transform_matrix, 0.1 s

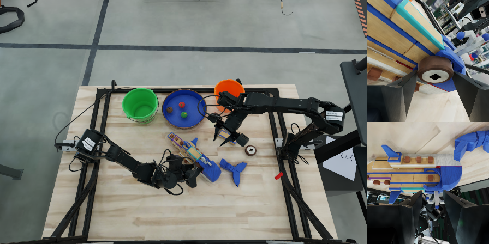R 20 -131 152, -50 50 -71, -70 -72 0, 31. L -75 -36 81, 37 -86 -36, -50 -51 70, 51. Camera -297 9 1021, 43 1 -90, -1 -100 -2
right matrix: 0.507 -0.699 -0.504 0.020 -0.491 -0.715 0.498 -0.131 -0.708 -0.005 -0.706 0.152; gripper: 0.031
left matrix: 0.784 -0.500 0.368 -0.075 0.077 -0.510 -0.857 -0.036 0.616 0.700 -0.361 0.081; gripper: 0.051

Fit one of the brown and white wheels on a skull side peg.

right matrix: 0.511 -0.696 -0.505 0.043 -0.493 -0.718 0.491 -0.155 -0.704 -0.002 -0.710 0.185; gripper: 0.035
left gripper: 0.036
